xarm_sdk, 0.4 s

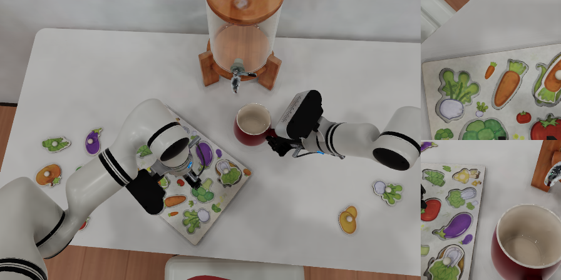R 386 -89 82, 29 44 -85, 84 -55 0, 15. L 304 117 47, 0 1 -100, 73 68 0, 51. Camera 156 18 836, 28 5 -96, 0 -100 -5
right.set_servo_cartesian([386.3, -89.1, 81.6, 179.9, -31.9, 56.7])
right.set_gripper_position(209)
left.set_servo_cartesian([303.5, 116.6, 46.7, 179.8, -0.2, 133.1])
left.set_gripper_position(729)

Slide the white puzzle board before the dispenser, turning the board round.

right.set_servo_cartesian([410.7, -74.2, 71.1, 179.9, -32.0, 56.7])
right.set_gripper_position(0)
left.set_servo_cartesian([302.9, 113.1, 21.0, 179.9, 0.3, 132.6])
left.set_gripper_position(711)
